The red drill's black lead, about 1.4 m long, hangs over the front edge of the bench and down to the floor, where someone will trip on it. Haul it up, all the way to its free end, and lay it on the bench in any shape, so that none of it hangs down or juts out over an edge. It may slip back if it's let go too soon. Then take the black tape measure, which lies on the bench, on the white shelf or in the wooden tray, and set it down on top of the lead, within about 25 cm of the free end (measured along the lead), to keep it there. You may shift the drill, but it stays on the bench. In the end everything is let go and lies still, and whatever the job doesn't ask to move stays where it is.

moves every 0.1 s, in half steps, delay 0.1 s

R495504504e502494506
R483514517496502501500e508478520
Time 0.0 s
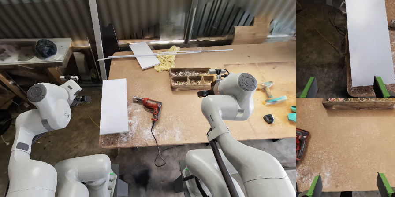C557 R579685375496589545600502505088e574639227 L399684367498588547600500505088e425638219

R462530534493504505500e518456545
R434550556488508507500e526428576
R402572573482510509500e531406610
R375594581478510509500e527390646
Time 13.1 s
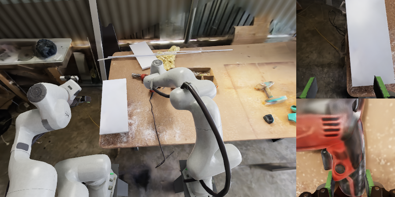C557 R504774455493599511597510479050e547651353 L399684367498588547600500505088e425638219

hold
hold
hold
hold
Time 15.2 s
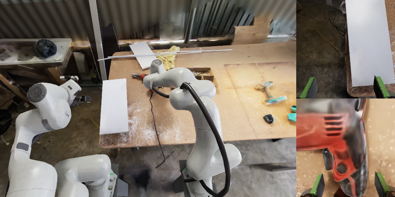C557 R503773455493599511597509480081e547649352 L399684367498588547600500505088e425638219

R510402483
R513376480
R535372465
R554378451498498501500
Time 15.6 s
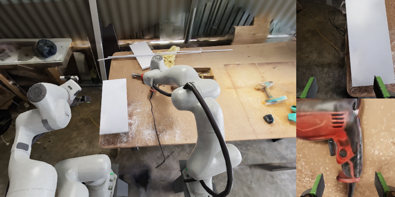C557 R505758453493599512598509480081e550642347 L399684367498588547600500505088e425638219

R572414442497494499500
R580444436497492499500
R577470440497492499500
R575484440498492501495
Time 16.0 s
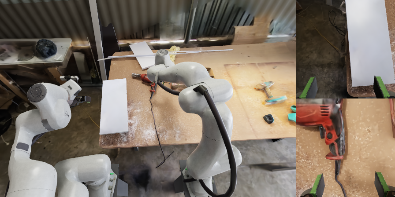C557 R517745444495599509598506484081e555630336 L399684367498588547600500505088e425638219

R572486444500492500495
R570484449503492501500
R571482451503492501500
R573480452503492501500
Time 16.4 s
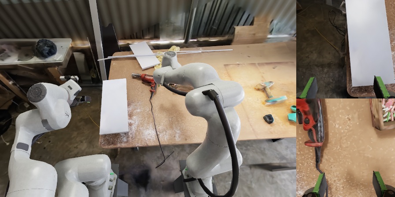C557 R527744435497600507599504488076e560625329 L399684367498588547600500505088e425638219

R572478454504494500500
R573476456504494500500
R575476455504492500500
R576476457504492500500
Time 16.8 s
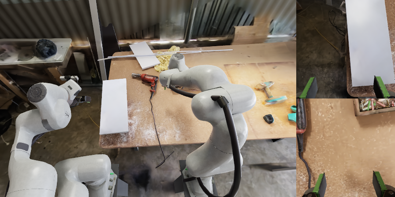C557 R538742427498600506600503492076e563620321 L399684367498588547600500505088e425638219

R576476459504492500500
R578476458506492500500
R575476460506494500500
R575474460506494500495
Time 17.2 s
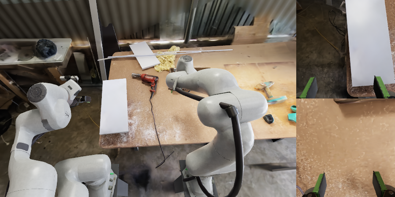C557 R550740418499600505600502496076e567616313 L399684367498588547600500505088e425638219

R572474463506494500495
R564474471506494500500
R556476478506494500500
R536480492506496500500
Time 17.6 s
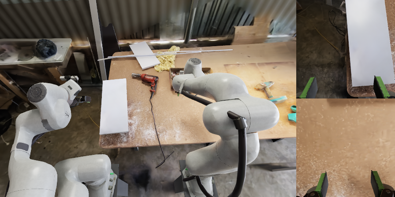C557 R560738411499600505600501500071e569614305 L399684367498588547600500505088e425638219

R531482496506496498500
R529484502
R531484503
R532484505
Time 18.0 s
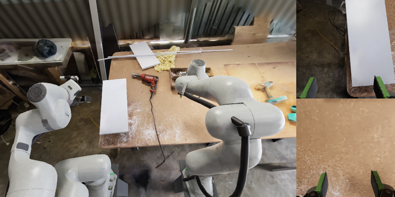C557 R563737407499600505600501501071e570613301 L399684367498588547600500505088e425638219

R532484505506498498500
R530482505506496498500
R528482506506496498500
R528482506506498498500
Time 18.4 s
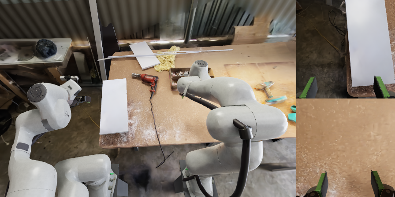C557 R565737406499600505600501502071e570613299 L399684367498588547600500505088e425638219

R525482509
R520484512
R517484515
R515486518
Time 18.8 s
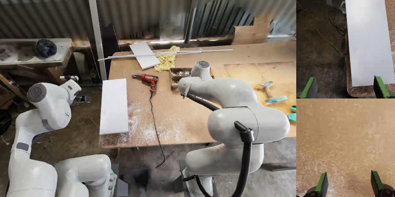C557 R567736405499600505600501502071e571613298 L399684367498588547600500505088e425638219

R515486518
R515486518
R514486518
R511490517
R506494515
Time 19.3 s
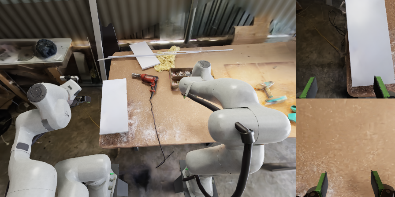C557 R568735406499600507600501502071e571613297 L399684367498588547600500505088e425638219

R504498511
R501500508
R500502506
R500504504
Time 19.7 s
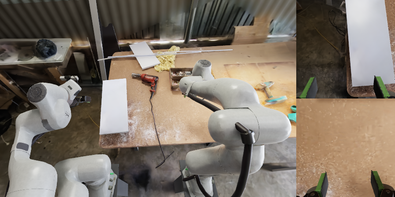C557 R568734407499600508600500503071e571613297 L399684367498588547600500505088e425638219

R499504503
R499506503
R499506503
R499506503
R499504503
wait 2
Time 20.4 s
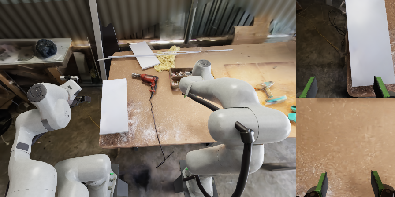C557 R568735407500600507600500503071e571613298 L399684367498588547600500505088e425638219

hold
hold
hold
L505502502e497496503
L517508510497498497500e489488511
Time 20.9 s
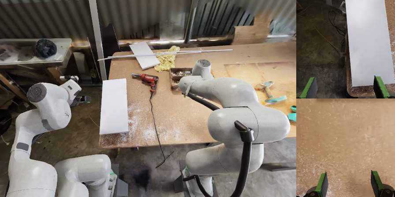C557 R569735407500600507600500502071e571613298 L399684367498588547600500505088e424638220

L539520523493498494500e475474523
L567534538490496491500e458458540
L598546554487494488500e444440561
L626560562483492485500e436428583
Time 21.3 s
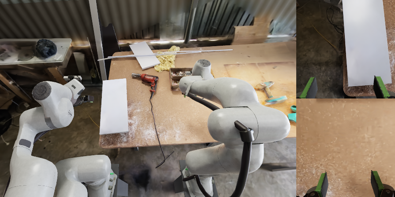C557 R569735407500600507600500502071e571613298 L406688370500590544600497506088e421634223

L650572564481492484500e436418605
L671582557477490485500e442414626
L691592548475490486500e456414644
L709602529471488488500e472418659
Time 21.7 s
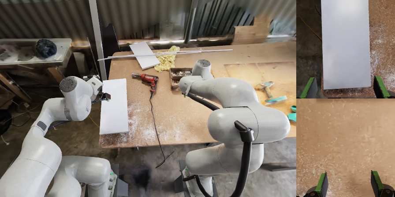C557 R569735407500600507600500502071e571613298 L430701376505594535599491511088e413625237

L721614510470488490500e492426671
L728624483471488492500e514438673
L730630457470488495500e535450671
L722634432471488498500e556464663
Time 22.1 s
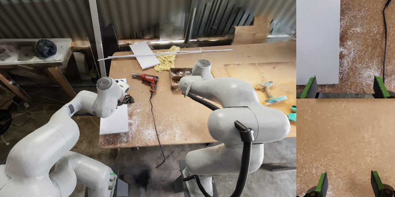C557 R569735407500600507600500502071e571613298 L464719373507597522598490517088e412616258

L709634409472488500500e574476649
L692632392475488501500e586490632
L668626380477488502500e591500612
L641616378481488505500e592508593
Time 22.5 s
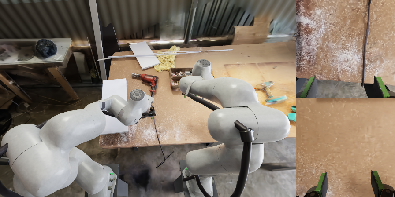C557 R568735407500600507600500502071e571613298 L496742353504600508597494523088e423613279

L615602382483488505500e587512573
L590584396487488505500e577514554
L567562418489490504500e560514539
L546538448493492503500e542510524
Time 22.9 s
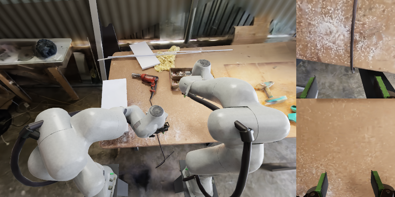C557 R568735407500600507600500502071e571613298 L508755338500600502597499526088e432614287

L527518476496494500500e522506513
L515504494497494499500
L509496501499494498500
L509494501499494498500
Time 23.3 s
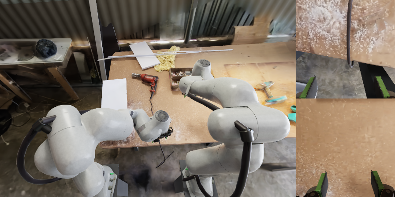C557 R568735407500600507600500502071e571613298 L511758335499600500596501526088e436615290

L506494500499494498500
L506496500
L504496499
L504498499
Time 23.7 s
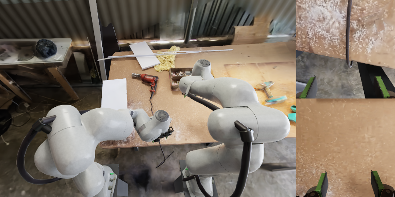C557 R568735407500600507600500502071e571613298 L511758335500600500596500528088e436615290

hold
hold
hold
hold
L499522503500502500482
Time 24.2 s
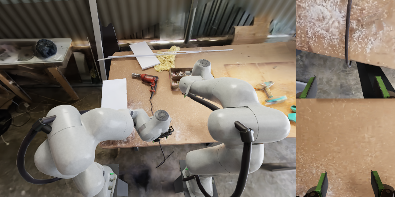C557 R568734407500600507600500502071e571613298 L512757335500600500596500529087e437615290

L498546507500504500482
L498574512500506500462
L495598515500508500477
L491596516501508502470
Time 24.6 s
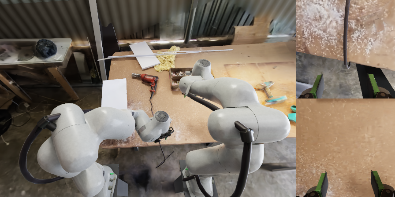C557 R568734407500600507600500502071e571613298 L513763335501600499596499529053e440617294

L490584517501508502487
L493560516501508502491
L498540516503506501500
L500528515503506501500
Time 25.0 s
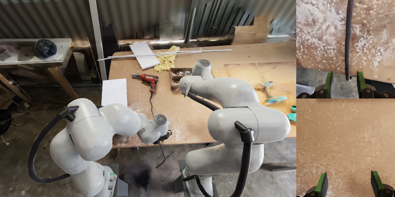C557 R568734407500600507600500502071e571613298 L512775335501600498596500528040e447620300

L499524513504506500500
L498518512504506500461
L497514510503504501461
L497510508503504501461
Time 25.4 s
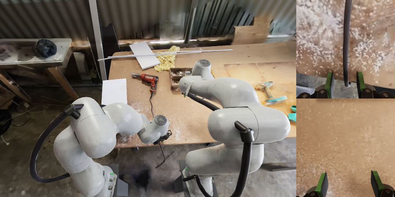C557 R568734407500600507600500502071e571613298 L512777336501600498596500527015e449622302

L497506508503504501478
L497506508503504501493
L497506508503504501494
L496506506503504501494
